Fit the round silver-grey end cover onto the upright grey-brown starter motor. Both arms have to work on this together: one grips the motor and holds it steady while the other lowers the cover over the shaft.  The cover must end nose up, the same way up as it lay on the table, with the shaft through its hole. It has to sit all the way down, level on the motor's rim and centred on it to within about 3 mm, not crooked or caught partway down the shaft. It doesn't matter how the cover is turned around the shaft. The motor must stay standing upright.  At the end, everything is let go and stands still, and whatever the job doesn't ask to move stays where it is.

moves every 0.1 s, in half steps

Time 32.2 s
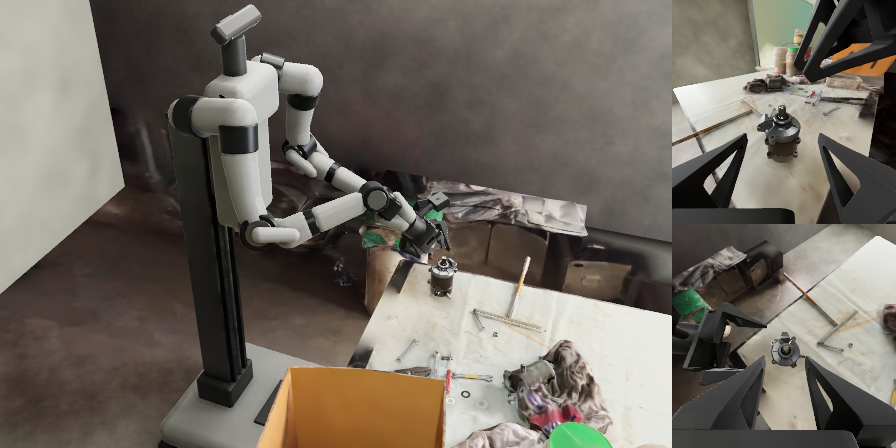C533 R567770632562571532546500411048e456735600 L568786644537513408407500463087e475747724

hold
hold
hold
hold
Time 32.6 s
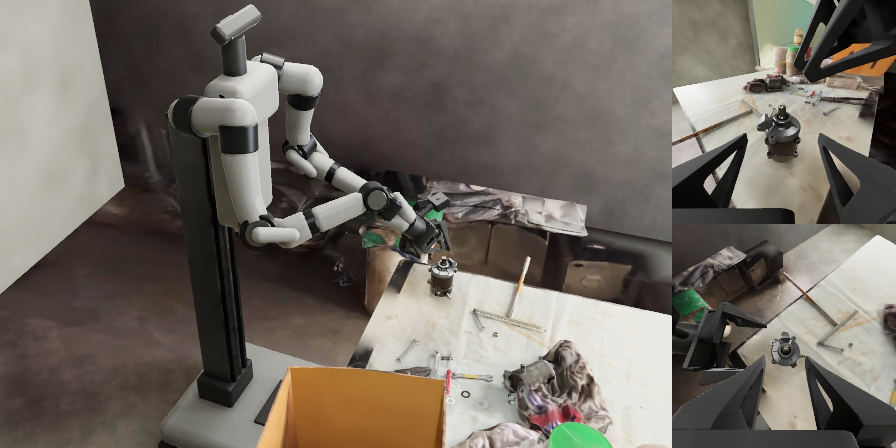C533 R567770632562571532546500411048e456735600 L568786644537513408407500463087e475747724

hold
hold
hold
hold
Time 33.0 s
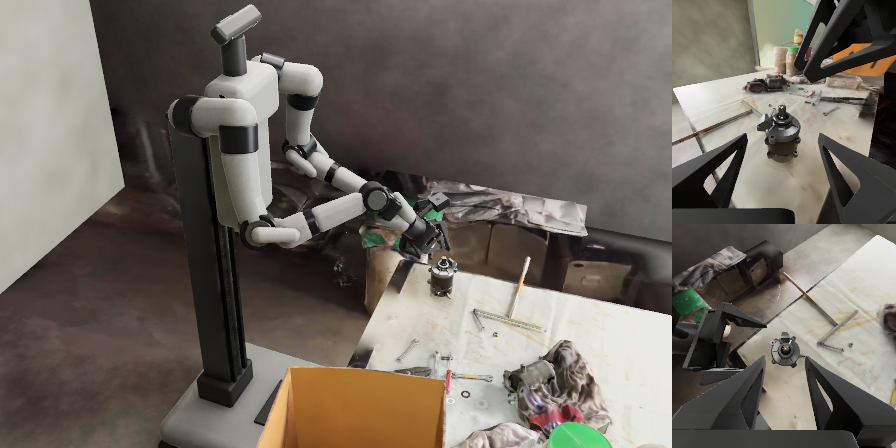C533 R567770632562571532546500411048e456735600 L568786644537513408407500463087e475747724

done
